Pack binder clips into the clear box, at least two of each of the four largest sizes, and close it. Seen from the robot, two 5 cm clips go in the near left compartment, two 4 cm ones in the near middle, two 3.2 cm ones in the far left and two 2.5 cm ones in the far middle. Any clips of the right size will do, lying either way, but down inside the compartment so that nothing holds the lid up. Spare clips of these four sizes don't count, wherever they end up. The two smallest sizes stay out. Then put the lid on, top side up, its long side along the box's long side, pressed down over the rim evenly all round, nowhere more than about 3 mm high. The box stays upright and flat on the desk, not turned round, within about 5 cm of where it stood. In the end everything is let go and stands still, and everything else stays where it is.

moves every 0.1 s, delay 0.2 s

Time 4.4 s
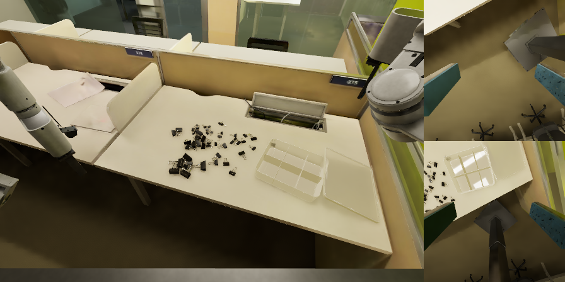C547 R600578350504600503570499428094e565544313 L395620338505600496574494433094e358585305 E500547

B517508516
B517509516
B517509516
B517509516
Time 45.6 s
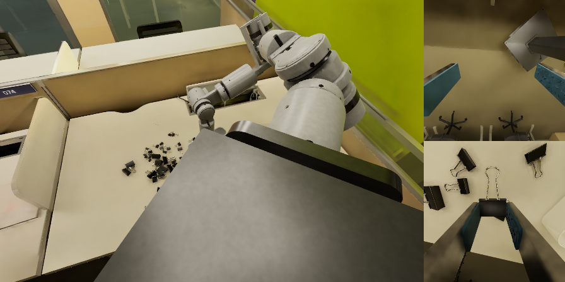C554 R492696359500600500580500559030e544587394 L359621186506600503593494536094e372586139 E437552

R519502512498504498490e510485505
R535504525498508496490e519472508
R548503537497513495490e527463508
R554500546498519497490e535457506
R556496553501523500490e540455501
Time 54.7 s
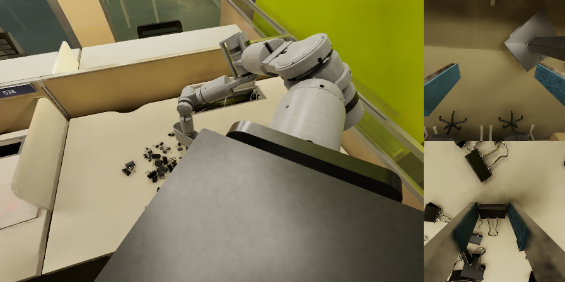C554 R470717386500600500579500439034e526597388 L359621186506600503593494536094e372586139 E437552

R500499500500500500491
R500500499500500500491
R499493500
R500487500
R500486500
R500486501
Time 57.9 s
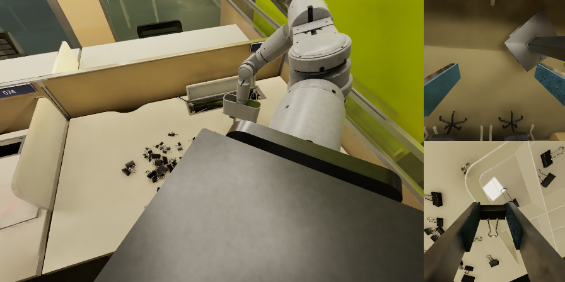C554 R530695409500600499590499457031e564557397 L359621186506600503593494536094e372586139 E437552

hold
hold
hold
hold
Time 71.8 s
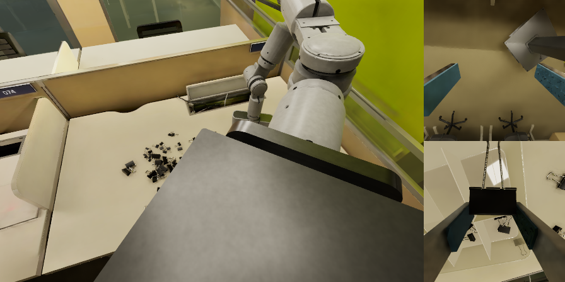C554 R537695385500600499402500520049e555550399 L359621186506600503593494536094e372586139 E437552

R503509501
R502510501
R500513501
R500513499
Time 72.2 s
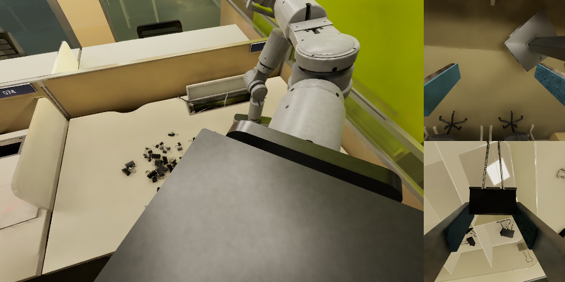C554 R538700386500600499402500520049e552554400 L359621186506600503593494536094e372586139 E437552

R501513499
R501513500
R500513500
R501513499
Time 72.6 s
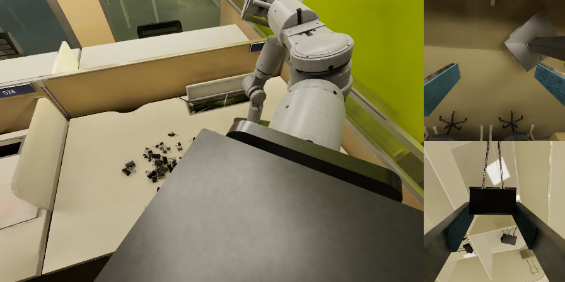C554 R538706386500600500402500520049e549559400 L359621186506600503593494536094e372586139 E437552

R501513499
R500510500
R500508500
R500504500500501500514
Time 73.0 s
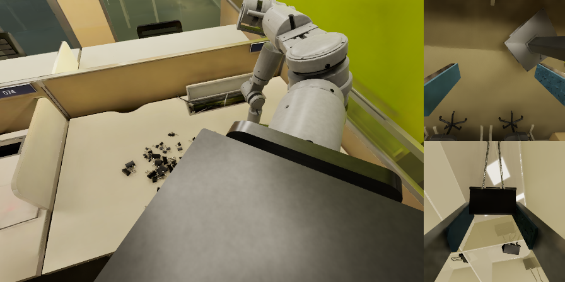C554 R538712386500600500402500519049e546564400 L359621186506600503593494536094e372586139 E437552

R501500500500501500509
hold
hold
hold
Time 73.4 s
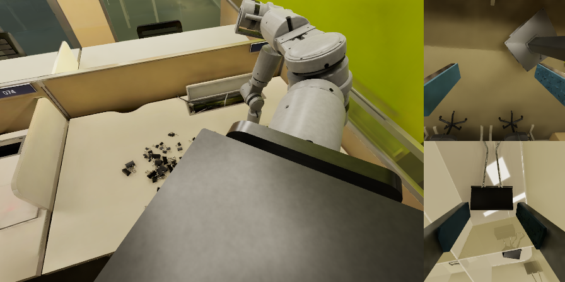C554 R538713386500600500402500520058e545566400 L359621186506600503593494536094e372586139 E437552

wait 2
R500494500
R500488500
R499486500
R499485500
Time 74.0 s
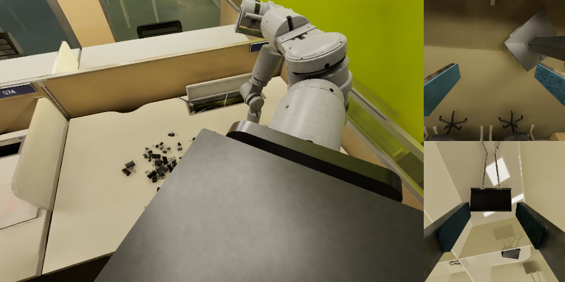C554 R538712386500600499402500520058e546565400 L359621186506600503593494536094e372586139 E437552

R499489501
R500489501
R500487500
R499486500
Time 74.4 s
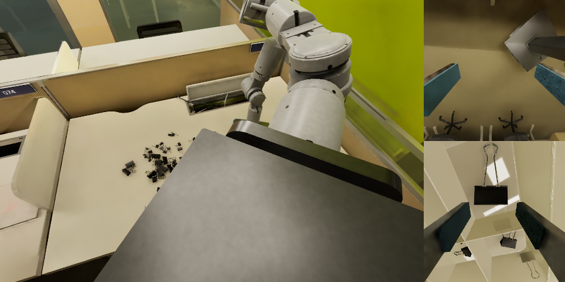C554 R538707386500600499402500520058e548560400 L359621186506600503593494536094e372586139 E437552

R499486500
R499489501
R497489499500500501512
R496488497500500500512
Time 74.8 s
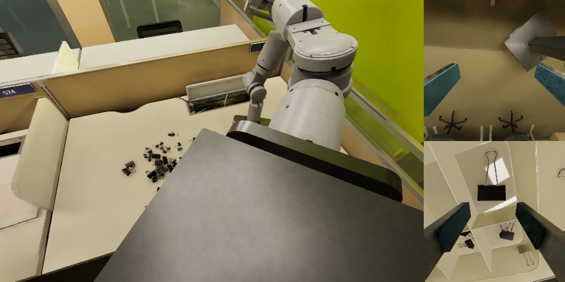C554 R538701386500600499402500520058e551554400 L359621186506600503593494536094e372586139 E437552

R496487497
R495487497
R495488498
R497494499
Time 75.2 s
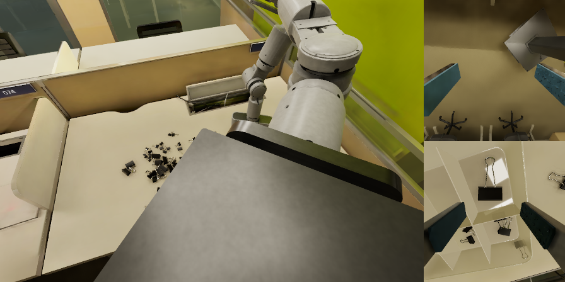C554 R536696385500600499402500520070e554551400 L359621186506600503593494536094e372586139 E437552

hold
hold
hold
R495500501501499500500e498501500
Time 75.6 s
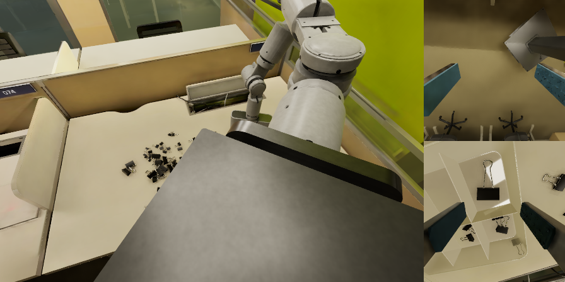C554 R535694385500600500402500520070e555549399 L359621186506600503593494536094e372586139 E437552

R483503504502496499500e486505502
R467506505503493498500e469511504
R450509502504491498500e456517503
R435513493504490498500e445524499
R423515479503490499500e438531494
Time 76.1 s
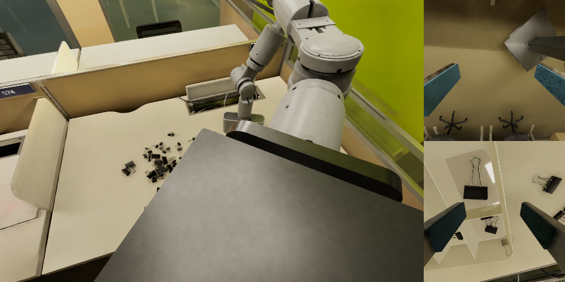C554 R525695386502600503401501513070e546553400 L359621186506600503593494536094e372586139 E437552

R417516461502490500500e435537486
R416515443501492501500e435542478
R422513427500494501500e439545469
R430509415498496502500e445545462
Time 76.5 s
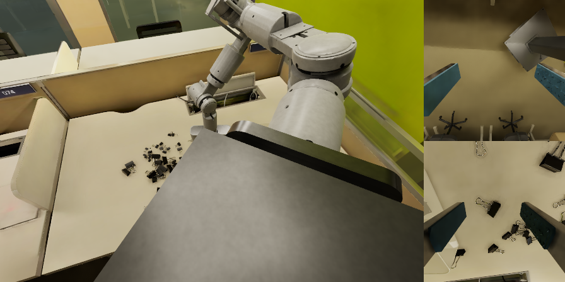C554 R491702375502600508400502500070e520567396 L359621186506600503593494536094e372586139 E437552

R443504410496498501500e454541459
R457499414495499500500e463536459
R469495423495501500500e472529463
R481495443496501500500e481521471
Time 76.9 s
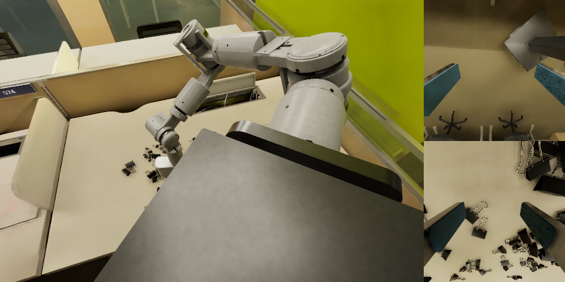C554 R463704339500600505400500495070e498585381 L359621186506600503593494536094e372586139 E437552

R490496466497500500500e490511483
R497498487e496504493
R499500498
hold
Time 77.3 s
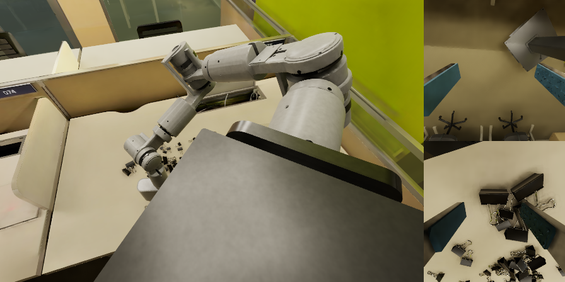C554 R455703318499600499400499496070e490593370 L359621186506600503593494536094e372586139 E437552

hold
hold
R501502494500501500492
R501504489500501500491
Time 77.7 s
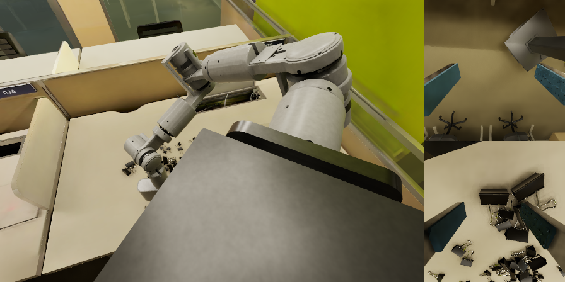C554 R455703318499600500400499496070e490594369 L359621186506600503593494536094e372586139 E437552

R501505487
R500505487
R501505487
R501505487
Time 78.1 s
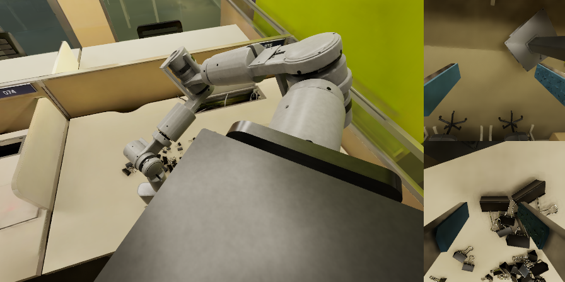C554 R455705314499600500400499498062e489596367 L359621186506600503593494536094e372586139 E437552

R501504491
R500507496
R500512499
R501513500
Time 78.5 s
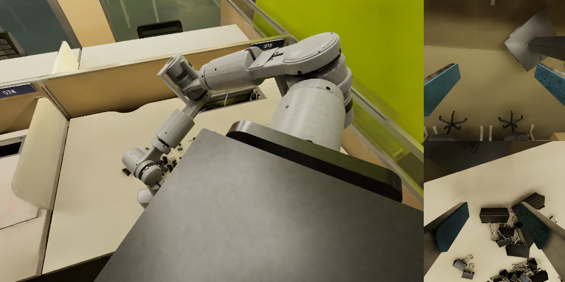C554 R455707310499600500400499498062e487598363 L359621186506600503593494536094e372586139 E437552

R501513500
R500514499
R500508499
R501504499
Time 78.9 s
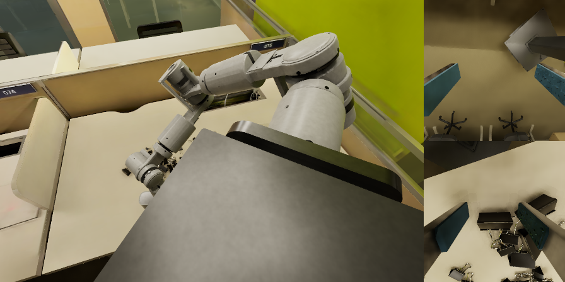C554 R455713310499600500400499498062e488601361 L359621186506600503593494536094e372586139 E437552

R500505500
R500503504
R500501508
R500500509
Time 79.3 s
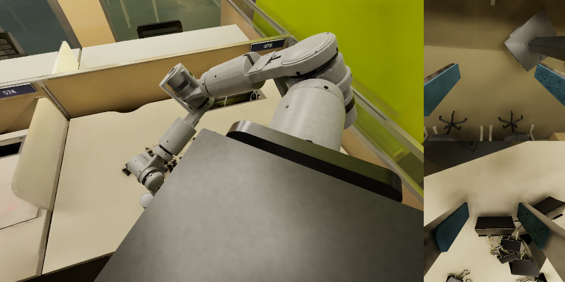C554 R455715310499600500400499498062e489603360 L359621186506600503593494536094e372586139 E437552

R500500509
R500499510
R500499510
R500500505500500500477
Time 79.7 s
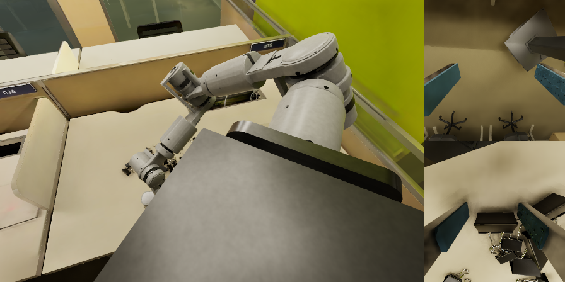C554 R455716313500600499400500498062e490602362 L359621186506600503593494536094e372586139 E437552

R500500501500500500477
R500499500500500500488
R500499500500500500491
R500500500500500500491
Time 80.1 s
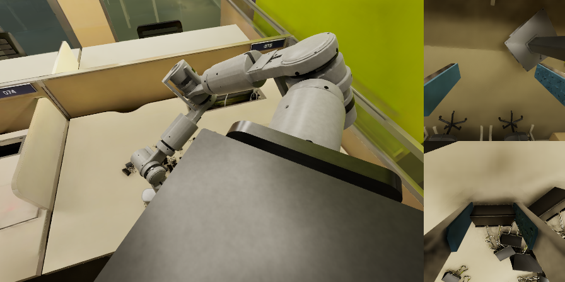C554 R455716315500600499400500498049e490602363 L359621186506600503593494536094e372586139 E437552

R500500500500500500491
R500497494
R500495489
R500496492
R500493494
R500489493
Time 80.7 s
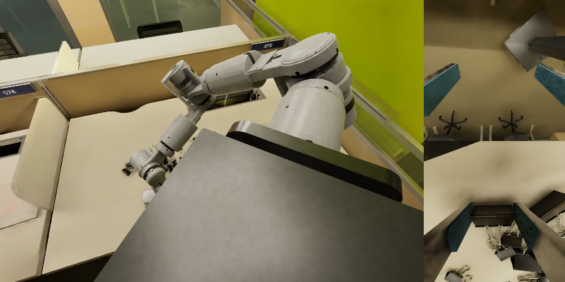C554 R456715313500600500400500498049e490602363 L359621186506600503593494536094e372586139 E437552

R500488493
R500488493
R500488493
R500492495
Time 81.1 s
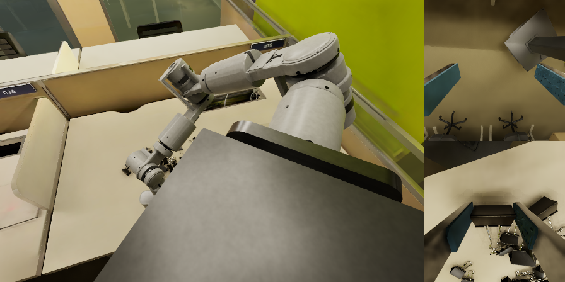C554 R456711310500600500400500498049e488600362 L359621186506600503593494536094e372586139 E437552

R502492500
R504488503
R504487504
R504488504
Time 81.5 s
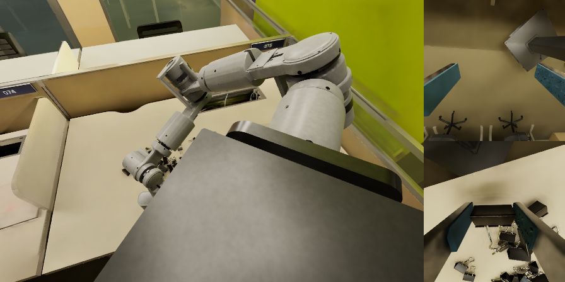C554 R456706308500600499400500497049e487598363 L359621186506600503593494536094e372586139 E437552

R504491503
R502496501
hold
hold
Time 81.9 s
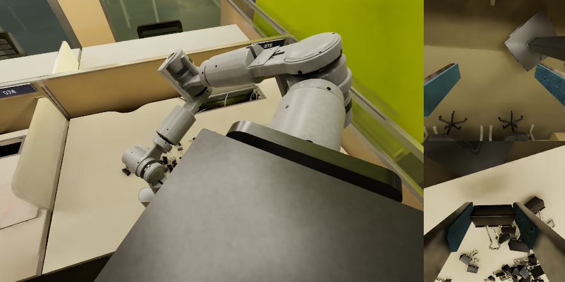C554 R458702309499600499400499497049e487596365 L359621186506600503593494536094e372586139 E437552

hold
R501500508e502497504
R505503529503500501490e508490515
R513505555506499502490e516482528
R523504576506499502490e527473540
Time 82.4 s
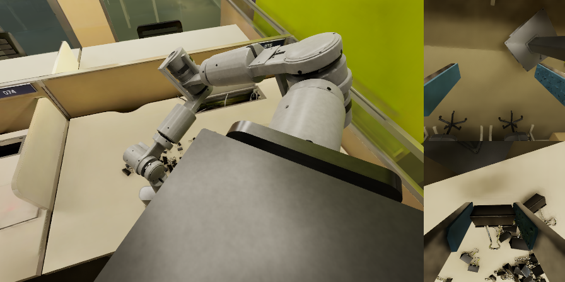C554 R459702312499600500400499497049e489594368 L359621186506600503593494536094e372586139 E437552

R536501591507500501490e537465546
R550497595507502501490e547459546
R565491590505503500490e556454544
R579486579502504498490e565452537
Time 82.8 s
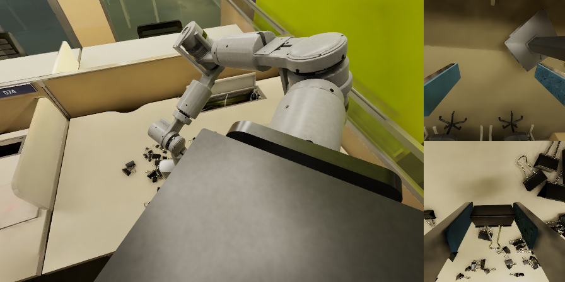C554 R472704346497599510400497496049e502582384 L359621186506600503593494536094e372586139 E437552

R588482561499507498490e571453528
R589481538497509499490e572458518
R583482515495510499490e569465508
R571484498494510500490e563472501
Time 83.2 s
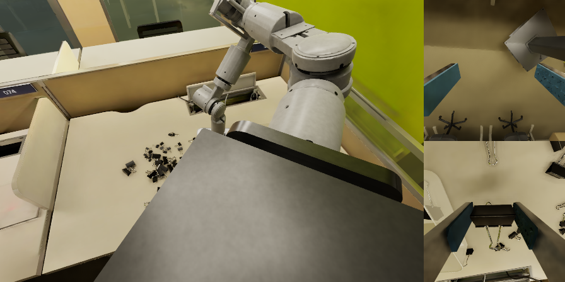C554 R507698376500599511400500504049e529563398 L359621186506600503593494536094e372586139 E437552

R556487487493509501490e553479497
R540490485494507502490e540485495
R522494489497505501490e523492496
R507498496e508498498
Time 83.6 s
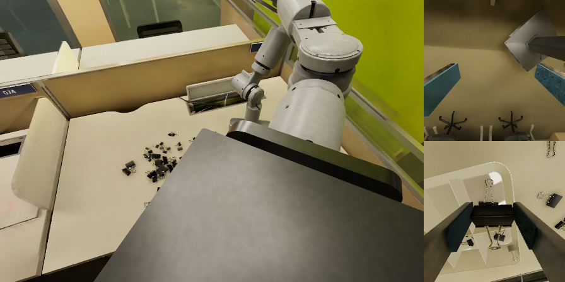C554 R535692374501600501401500517049e554552400 L359621186506600503593494536094e372586139 E437552

hold
hold
hold
hold
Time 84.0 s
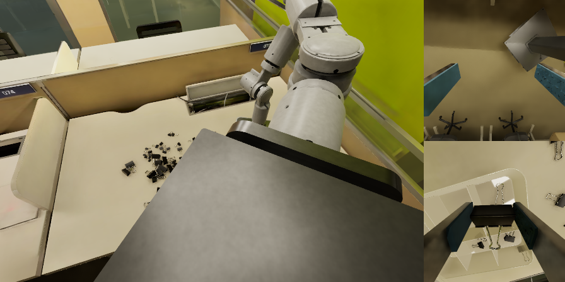C554 R539691372500600500402500520049e559550399 L359621186506600503593494536094e372586139 E437552

R500505499
R499511499
R499513499
R499514499
R500514499
R499513498
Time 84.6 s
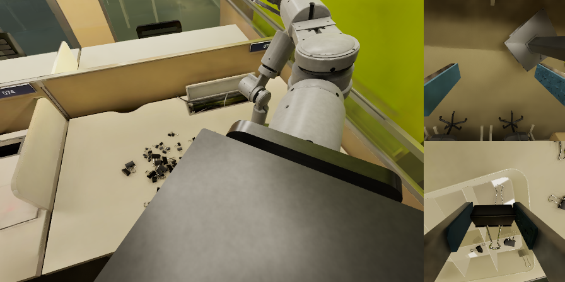C554 R539695372500600500402500520049e556554399 L359621186506600503593494536094e372586139 E437552

R500508499
R501509499
R500512500
R500513500
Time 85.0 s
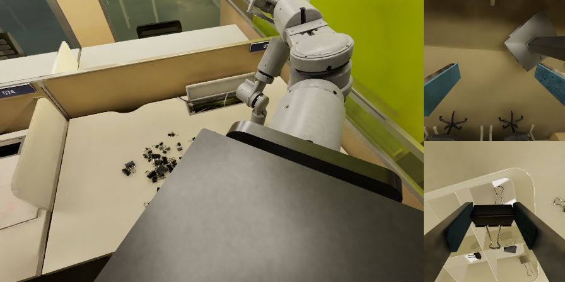C554 R538700372500600500402500520049e553559400 L359621186506600503593494536094e372586139 E437552

R500513499
R501513499
R501508500
R501505500
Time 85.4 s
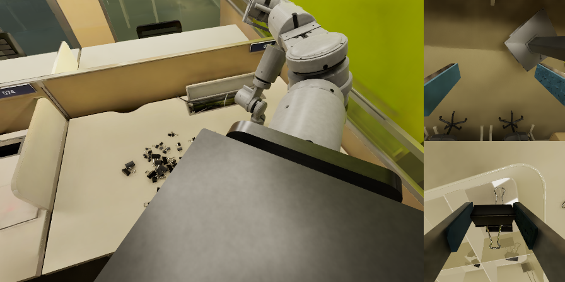C554 R538706372500600500402500520049e550563400 L359621186506600503593494536094e372586139 E437552

R500506500
R500504500500500500514
R500501499500500500509
R501499500
